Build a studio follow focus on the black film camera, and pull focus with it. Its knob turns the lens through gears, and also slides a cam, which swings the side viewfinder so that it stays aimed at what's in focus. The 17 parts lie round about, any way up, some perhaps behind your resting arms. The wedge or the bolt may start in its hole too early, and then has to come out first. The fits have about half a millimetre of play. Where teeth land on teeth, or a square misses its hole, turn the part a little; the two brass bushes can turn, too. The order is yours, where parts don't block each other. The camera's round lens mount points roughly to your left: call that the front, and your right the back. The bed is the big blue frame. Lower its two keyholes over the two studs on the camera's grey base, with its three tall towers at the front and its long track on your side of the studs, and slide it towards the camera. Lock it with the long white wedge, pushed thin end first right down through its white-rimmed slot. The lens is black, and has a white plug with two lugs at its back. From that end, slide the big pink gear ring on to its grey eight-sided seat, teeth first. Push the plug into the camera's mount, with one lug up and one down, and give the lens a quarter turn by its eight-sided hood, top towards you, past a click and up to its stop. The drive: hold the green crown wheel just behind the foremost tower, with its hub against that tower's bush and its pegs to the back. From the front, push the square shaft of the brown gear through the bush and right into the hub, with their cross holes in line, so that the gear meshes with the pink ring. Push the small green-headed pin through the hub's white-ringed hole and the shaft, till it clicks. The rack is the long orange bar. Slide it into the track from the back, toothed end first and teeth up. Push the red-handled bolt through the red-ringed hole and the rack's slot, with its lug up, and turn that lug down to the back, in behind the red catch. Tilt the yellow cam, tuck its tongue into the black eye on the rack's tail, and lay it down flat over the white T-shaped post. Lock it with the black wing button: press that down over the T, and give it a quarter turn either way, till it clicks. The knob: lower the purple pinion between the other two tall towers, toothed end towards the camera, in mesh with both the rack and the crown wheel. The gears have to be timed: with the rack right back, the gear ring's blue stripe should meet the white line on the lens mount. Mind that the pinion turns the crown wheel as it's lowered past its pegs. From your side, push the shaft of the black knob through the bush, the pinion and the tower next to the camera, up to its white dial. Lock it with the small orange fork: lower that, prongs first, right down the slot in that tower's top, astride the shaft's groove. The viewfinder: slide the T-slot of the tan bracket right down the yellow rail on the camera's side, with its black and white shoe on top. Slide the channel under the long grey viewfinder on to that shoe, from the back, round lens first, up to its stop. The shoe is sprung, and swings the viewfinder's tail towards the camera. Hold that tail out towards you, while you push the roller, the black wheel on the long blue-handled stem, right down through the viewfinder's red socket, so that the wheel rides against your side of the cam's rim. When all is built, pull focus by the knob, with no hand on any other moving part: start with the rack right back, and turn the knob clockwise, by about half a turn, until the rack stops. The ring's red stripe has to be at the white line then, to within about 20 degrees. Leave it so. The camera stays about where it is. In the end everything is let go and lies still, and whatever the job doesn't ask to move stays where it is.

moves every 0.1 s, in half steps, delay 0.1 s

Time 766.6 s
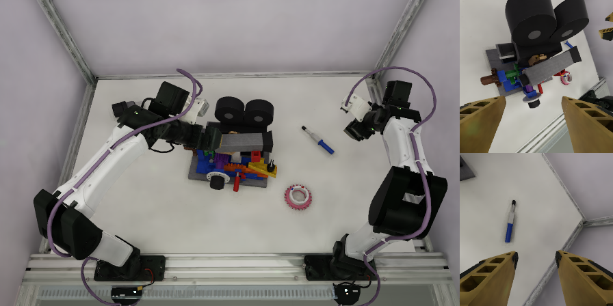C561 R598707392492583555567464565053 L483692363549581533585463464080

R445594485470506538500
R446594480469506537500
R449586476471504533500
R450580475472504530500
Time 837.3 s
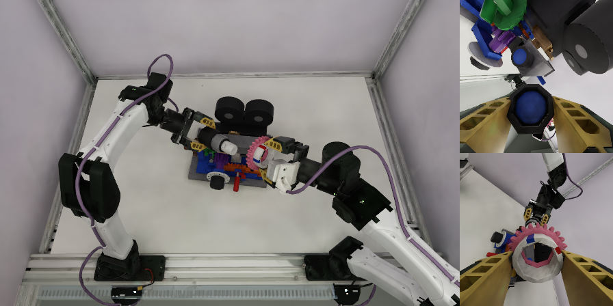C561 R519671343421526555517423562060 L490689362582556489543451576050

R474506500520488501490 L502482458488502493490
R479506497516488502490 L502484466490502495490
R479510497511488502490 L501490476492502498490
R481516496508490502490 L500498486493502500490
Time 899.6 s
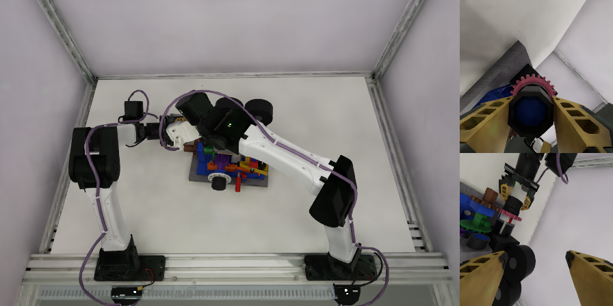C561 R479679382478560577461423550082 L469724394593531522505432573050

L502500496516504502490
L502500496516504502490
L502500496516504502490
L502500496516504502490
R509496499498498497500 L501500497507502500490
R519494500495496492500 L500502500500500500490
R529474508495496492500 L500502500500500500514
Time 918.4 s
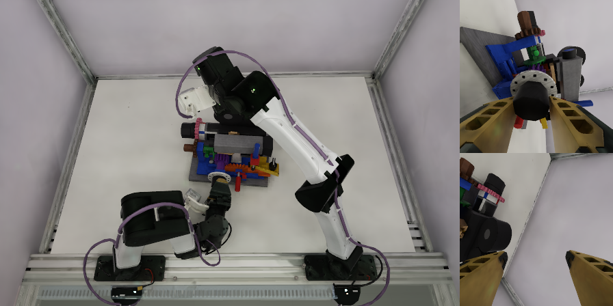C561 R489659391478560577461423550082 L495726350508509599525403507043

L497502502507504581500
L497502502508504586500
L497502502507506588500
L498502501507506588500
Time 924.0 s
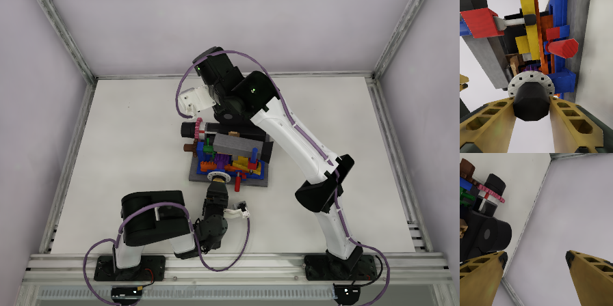C561 R489659391478560577461423550082 L487720352512507599484599495043

L506506498504508557500
L504506499502506544500
L504508499501504531500
L504508499500504522500
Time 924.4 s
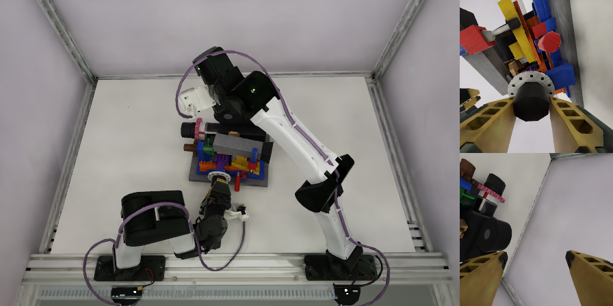C561 R489659391478560577461423550082 L488719352512507599464593497043

L504508499499504517500
L504508499499504517500
L504508499498504516500
L502508499499502513500
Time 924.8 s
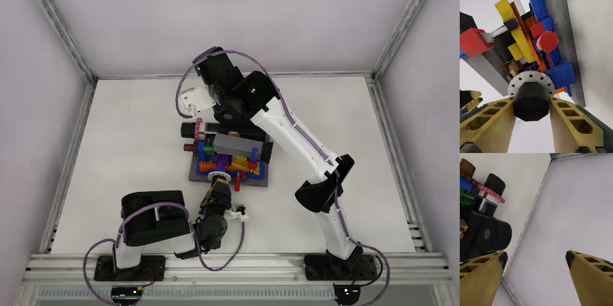C561 R489659391478560577461423550082 L488719352512508599461592498043

L502508499498502511500
L502508499499502510500
L502508499498502508500
L502506499499502506500
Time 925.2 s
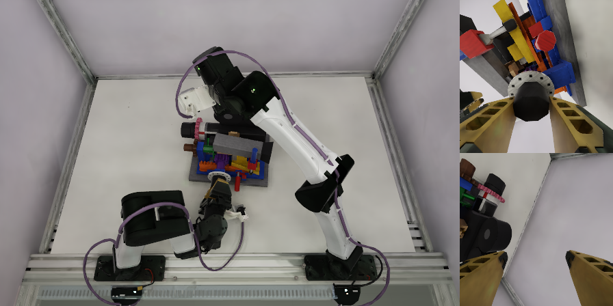C561 R489659391478560577461423550082 L488719352512508599459591498043

L502506499499502506500
L502506499
L502506499
L502506499
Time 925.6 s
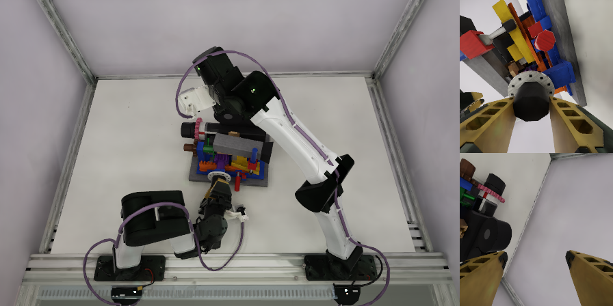C561 R489659391478560577461423550082 L488719352512508599458591498043

L502506499
L502504499
L502504499
L502506499
L502504499
L502506499499502510500
L502508499498502516500
L502508499499504520500
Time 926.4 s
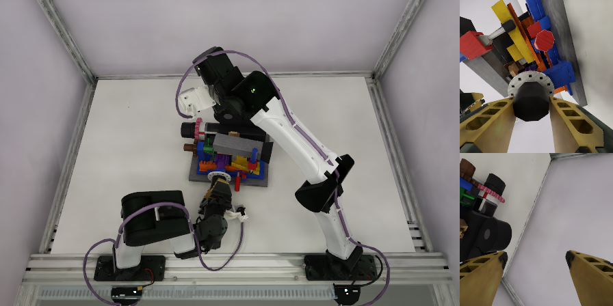C561 R489659391478560577461423550082 L488719352512508599457590498043

L502508499499504524500
L502508499498504523500
L502506499499504520500
L502506499498504516500
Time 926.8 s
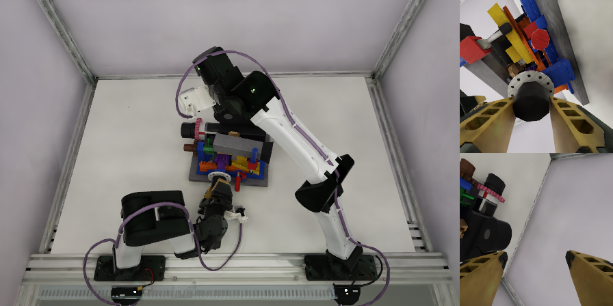C561 R489659391478560577461423550082 L489719352512508599452588499044

L502506499499504513500
L502506499498504511500
L502506499499502510500
L502506499498502508500
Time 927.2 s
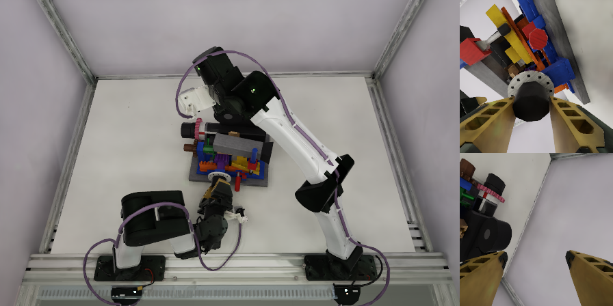C561 R489659391478560577461423550082 L489719352512508599450587499044

L502504499498502508500
L502504499498502508500
L502506499498502508500
L502506499498502508500
L500504500498502508500
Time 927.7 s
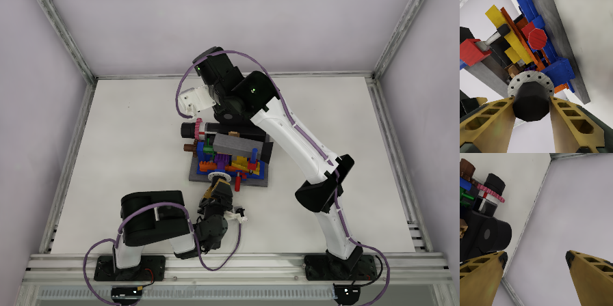C561 R489659391478560577461423550082 L489719352513508599449586499044

L502504499499502506500
L502504499
L502504499
L500504500
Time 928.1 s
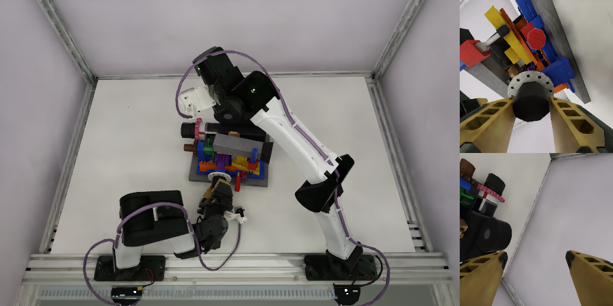C561 R489659391478560577461423550082 L489719352513509599448585499044

L500504500
L500504500499502503519
L500504500499502503519
L498496501501498490511
L497480502503492472500
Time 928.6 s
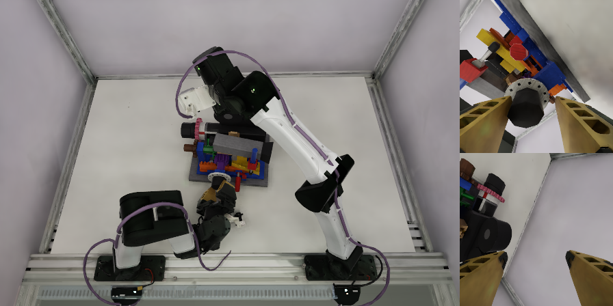C561 R489659391478560577461423550082 L491722351515514598436577500062

L494480502503492472500
L495478503505492471500
L488486496503488475500
L481494489500486478500
L479496478497486481500
L478494469496488483500
L475492473499488484500
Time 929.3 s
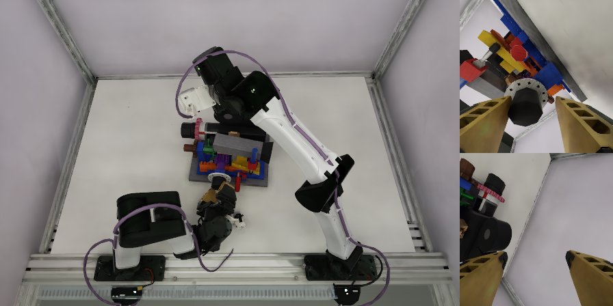C561 R489659391478560577461423550082 L490723350515516598436577498062

L478486476500486481500
L478482481501486480500
L480478480501488480500
L482478488505486478500
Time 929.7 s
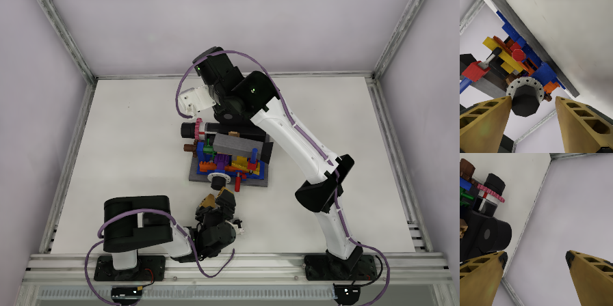C561 R489659391478560577461423550082 L490724346516519597434575495062

L491470489506488472500
L501460490507490467500
L503460491508492468500
L504462495508490468500
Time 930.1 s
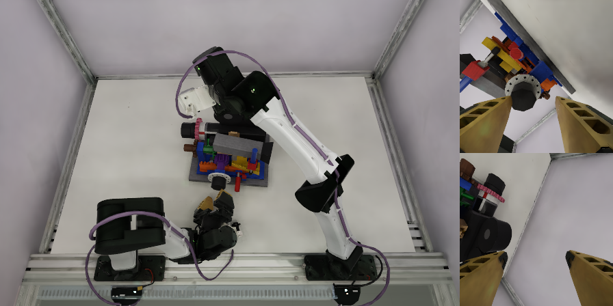C561 R489659391478560577461423550082 L489724344515521597433574494062

L502462499507490467500
L503462501507490467500
L503462501509490466500
L504464499509490466500
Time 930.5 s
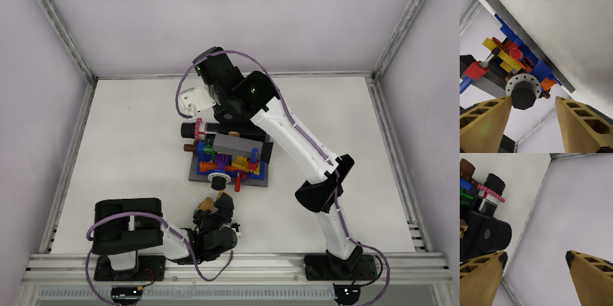C561 R489659391478560577461423550082 L488724344515521597432574494062

L504464502509490466500
L504466502507490467500
L505470504505492471500
L507476503504496476500
